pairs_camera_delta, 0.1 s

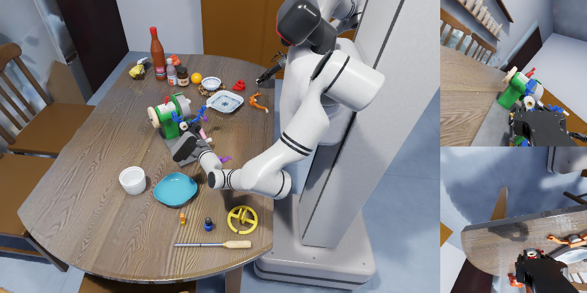R 204 -340 1402, -66 38 65, -32 64 -70, 29. L -127 -69 1033, -41 -51 75, 64 -75 -16, 29. Camera 807, -1 -70 -71

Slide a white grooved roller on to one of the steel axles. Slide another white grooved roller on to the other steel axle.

R: position x=+0 y=+0 z=+0 grip=-29 | L: position x=-3 y=-3 z=+3 rotation rx=-0.1 ry=+0.0 rz=+0.1 grip=-29
